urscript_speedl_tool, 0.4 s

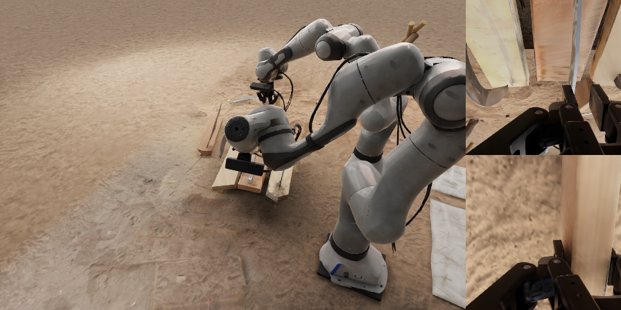R 204 889 1456, 10 99 -7, -82 12 56, 31. L 77 681 807, 20 74 64, -95 0 31, 18. Camera 943, -1 66 75, 100 1 0

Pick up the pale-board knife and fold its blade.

speedl(in_tool([0.000, -0.002, -0.015, -0.01, 0.00, 0.00]), a=5) # right
rq_move(254) # right
speedl(in_tool([0.000, 0.000, 0.000, 0.00, 0.00, 0.00]), a=5) # left
rq_move(203) # left
